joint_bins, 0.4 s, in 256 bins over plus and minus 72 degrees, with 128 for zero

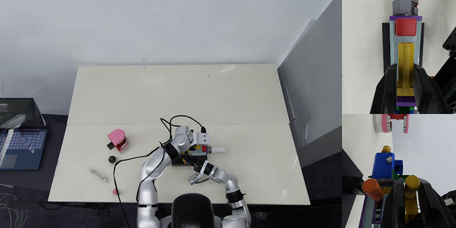R joints -16 -20 10 -8 -60 -42 16, 291 8 136, 50 86 -8, 0 9 100, 14. L joints -108 20 -88 38 -45 44 -65, 331 -36 140, -1 -31 -95, -100 2 0, 16. Camera -9 57 1138, 45 0 -89, -2 -100 -1

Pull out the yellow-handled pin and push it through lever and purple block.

128 128 128 128 128 127 127 83 128 128 128 128 128 128 128 89
